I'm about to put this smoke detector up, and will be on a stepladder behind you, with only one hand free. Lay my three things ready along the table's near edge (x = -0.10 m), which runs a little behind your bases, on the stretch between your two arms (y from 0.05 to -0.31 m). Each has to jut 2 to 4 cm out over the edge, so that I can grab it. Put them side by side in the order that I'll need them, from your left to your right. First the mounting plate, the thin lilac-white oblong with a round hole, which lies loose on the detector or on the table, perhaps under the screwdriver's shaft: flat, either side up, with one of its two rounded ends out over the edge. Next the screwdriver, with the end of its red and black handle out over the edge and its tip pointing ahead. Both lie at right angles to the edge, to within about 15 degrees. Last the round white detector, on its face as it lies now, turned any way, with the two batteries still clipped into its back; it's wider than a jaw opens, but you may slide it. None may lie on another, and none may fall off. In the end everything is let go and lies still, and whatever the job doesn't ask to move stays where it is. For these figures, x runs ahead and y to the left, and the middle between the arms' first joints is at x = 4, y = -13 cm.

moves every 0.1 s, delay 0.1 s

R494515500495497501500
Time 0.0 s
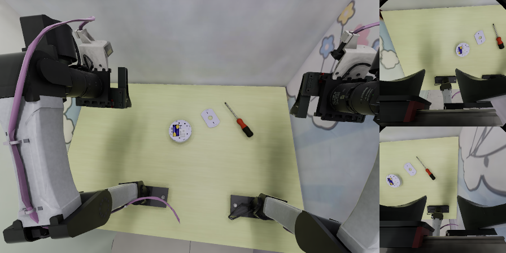C570 R575604303506587549599500489087 L440606314507589545599498489087

R488530500490493502500
R480550503485487502492
R475560509483482502492
R473567512482478500489
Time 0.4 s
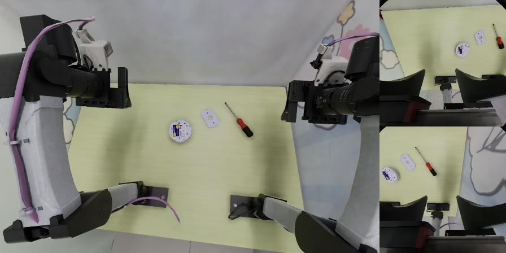C570 R573612302502591541600501493084 L440606314507589545599498489087

R473569515482477500494
R473568515483476498491
R474568515484476497494
R475568514484475496491
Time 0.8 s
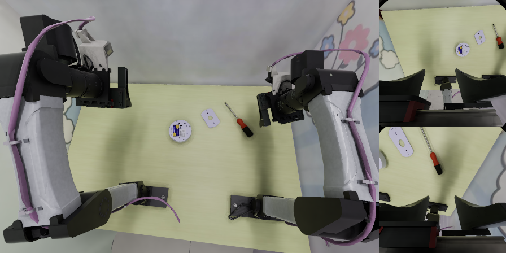C570 R562639307493598517598504519070 L440606314507589545599498489087

R477567514484475494494
R483558517489477493493
R488549519493479492500
R495528513497486494500
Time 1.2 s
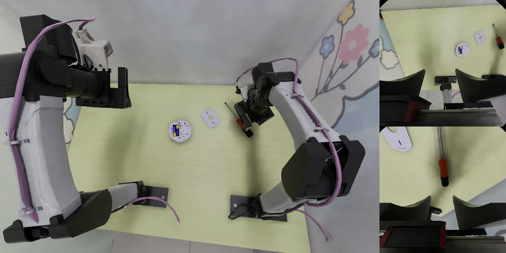C570 R554661312495600499591505542061 L440606314507589545599498489087

R499512507499492496500
R501501505501496497500
R500500505502497498500
R499500505502497499500
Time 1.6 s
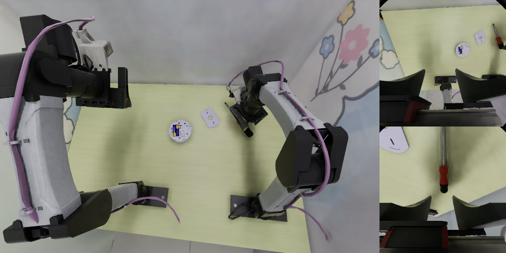C570 R554667313499600496588503548060 L440606314507589545599498489087

R498500505502498499500
R498499503
R499499502
R500499502
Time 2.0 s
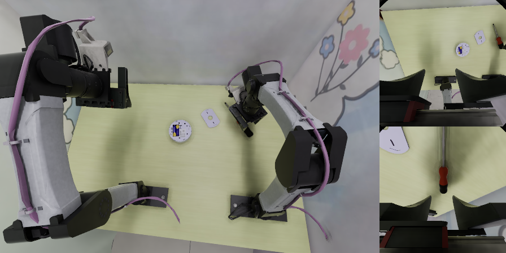C570 R553667314500600497587502550060 L440606314507589545599498489087

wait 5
R501509497498500500500
R502517493496500500500
R502526492495500500500
R503533490494500500500
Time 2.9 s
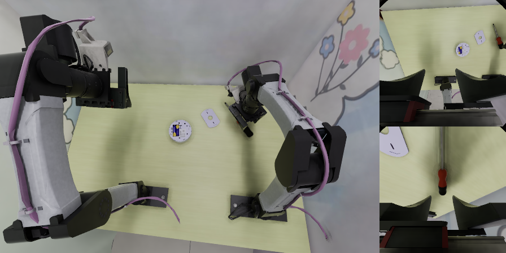C570 R553668315500600498586501550060 L440606314507589545599498489087

R503532492496500500500
R503528492497500500500
R502522495498501500500
R502519497499501500500
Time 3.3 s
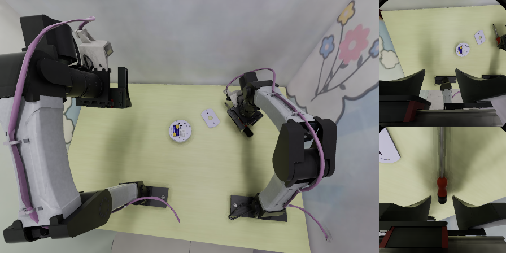C570 R553676316500600498586501551060 L440606314507589545599498489087

R502514495
R503510491496501500500
R503508491496501500500
R503507491496501500500
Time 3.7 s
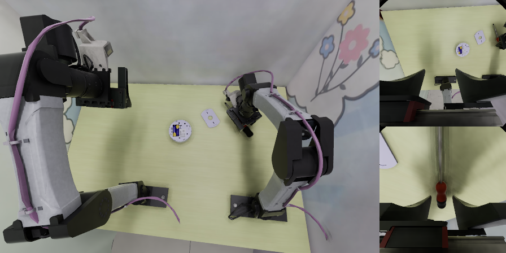C570 R553679317500600500586500551060 L440606314507589545599498489087

R503506491496501500500
R503506492497501500500
R502506492497501500500
R501504494
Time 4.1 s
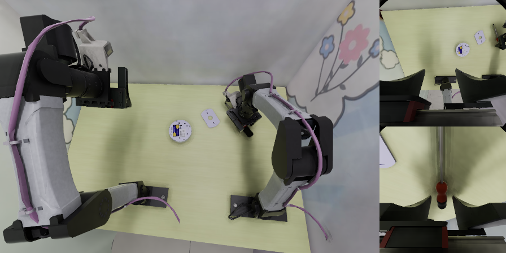C570 R553680316500600499586501551060 L440606314507589545599498489087

R500502497
hold
hold
hold
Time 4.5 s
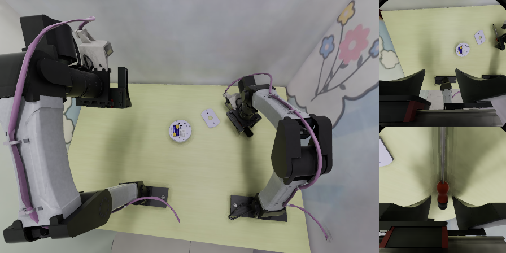C570 R553681315500600497586501551060 L440606314507589545599498489087

hold
R500499500500500500460
R500499500500500500460
R500499501500500500473
R500499501500500500487
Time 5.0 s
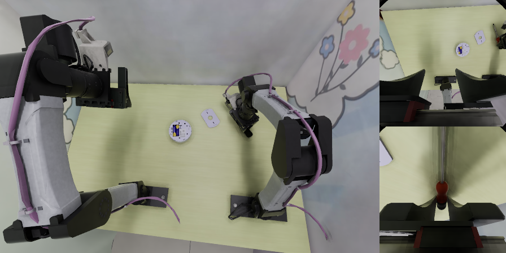C570 R554681315501600497586501551030 L440606314507589545599498489087

R500499501500500500487
R500499501500500500487
R500488507503500500490
R499476513506500501490
R499461509504500500490
R500448504502500500490
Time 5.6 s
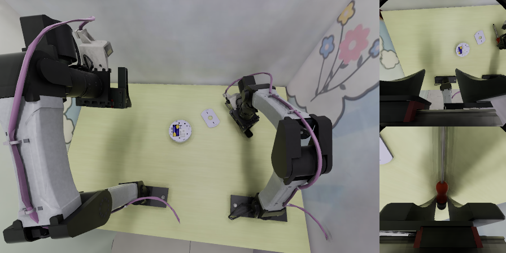C570 R554680314501600496586501551030 L440606314507589545599498489087

R500457506504500501490
R499470512508500501490
R499480512508500501490
R499484508506500501490
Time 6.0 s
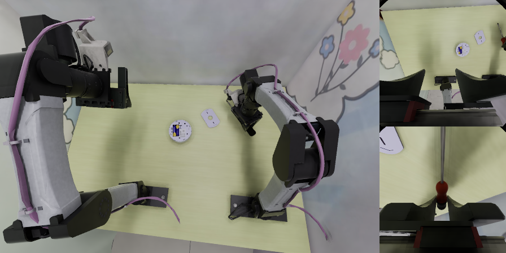C570 R554672313501600493586503551030 L440606314507589545599498489087

R500484508506500501490
R500484508506500501490
R499485508506500501490
R500489506504500500490
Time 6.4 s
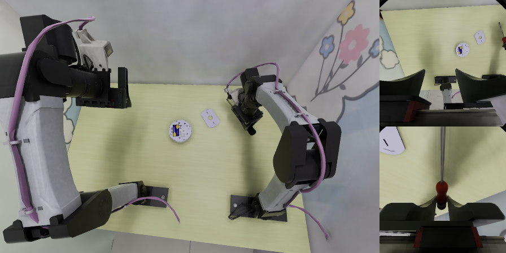C570 R554670314501600494586502551030 L440606314507589545599498489087

R500496502
hold
hold
hold
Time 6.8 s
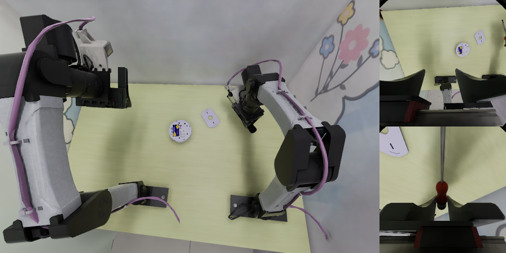C570 R553667316500600498586500551030 L440606314507589545599498489087

R491501486
R482501472498500500490
R468501452497502500490
R455502443498504500490
R450504438499508500490
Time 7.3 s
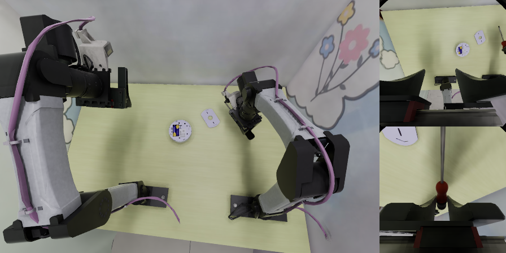C570 R550666308501600497586501551030 L440606314507589545599498489087

R450505437500512500490
R452506435500515500490
R453506434500517500490
R455507432499518500490
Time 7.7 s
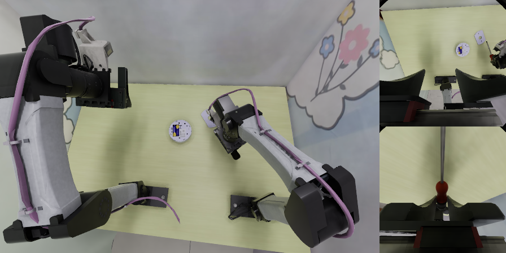C570 R532665286501600498588500548030 L440606314507589545599498489087

R456507432499519500490
R458507430498520499490
R460507428498520499490
R464507426498522499490
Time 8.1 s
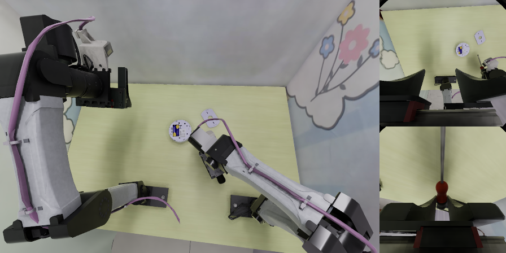C570 R516665264500600500592500540030 L440606314507589545599498489087

R467507425498523498490
R469507425498524497490
R471508425498524497490
R471508425498525497490
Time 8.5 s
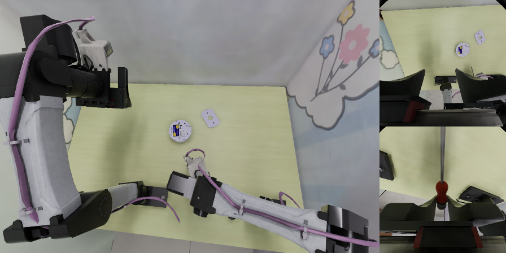C570 R505665242498600500595502531030 L440606314507589545599498489087

R469507427499526497490
R473516436501527496490
R481527446502527494490
R490537467502526493490
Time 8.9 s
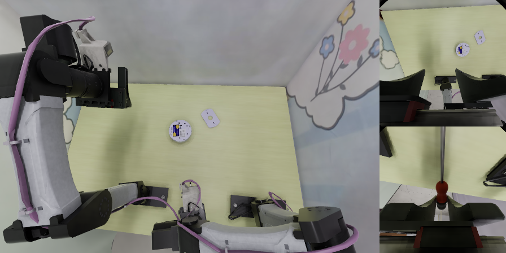C570 R496667216501600499599499513030 L440606314507589545599498489087

R494540484502523495490
R492534493501517499490
R495531496500510500490
R501524497501505498490
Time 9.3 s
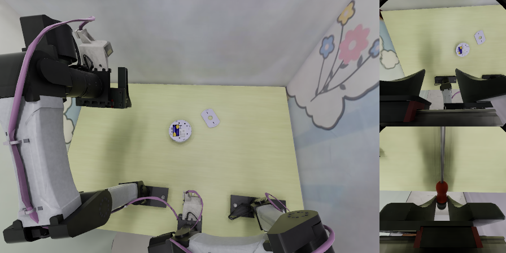C570 R490676209499600498600501493030 L440606314507589545599498489087

R508518498501502496490
R511516499502501495490
R511515499502500495490
R510515499502500495490
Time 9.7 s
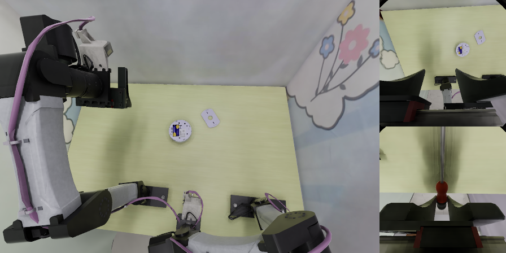C570 R489677209497600498599503490030 L440606314507589545599498489087

R510515499502500495490
R508512500501500496490
R505506500
R502503500
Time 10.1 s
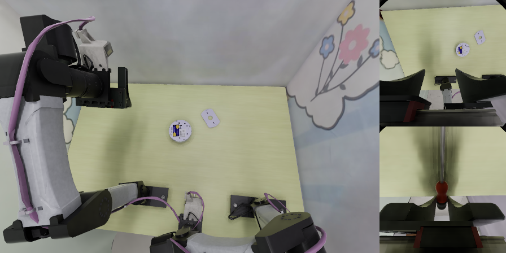C570 R491680209501600499599499490030 L440606314507589545599498489087

hold
hold
hold
hold
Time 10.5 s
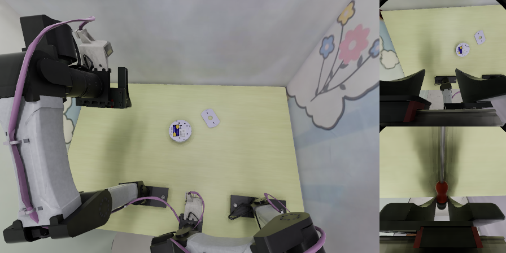C570 R491681209501600499599499490030 L440606314507589545599498489087

hold
R500500500500500500528
R500500500500500500528
R500500500500500500520
hold
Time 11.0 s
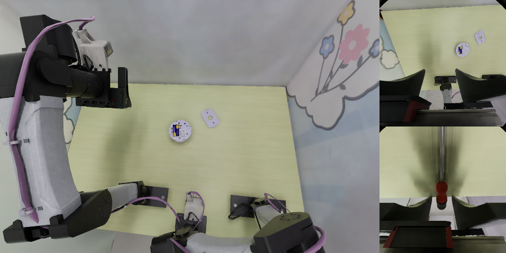C570 R491681209501600499599499490056 L440606314507589545599498489087

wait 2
R499499500
R499498500
R494489499500500503500
R490480498499500505500
R486464507499500507500
R483449516499501509500
R493454541499501506500
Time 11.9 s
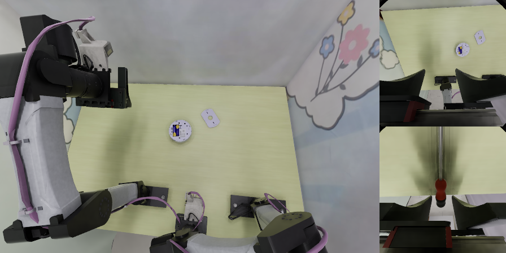C570 R491677209502600499599498490057 L440606314507589545599498489087

R507468565500501502500
R517483578501495499505
R520490579500488500505
R523494578500482500509
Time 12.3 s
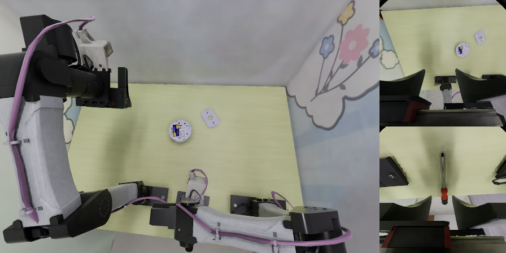C570 R492669230501600499598499483059 L440606314507589545599498489087

R525496578500479500506
R523496577501477501511
R520495579501476501508
R516494582501475502511
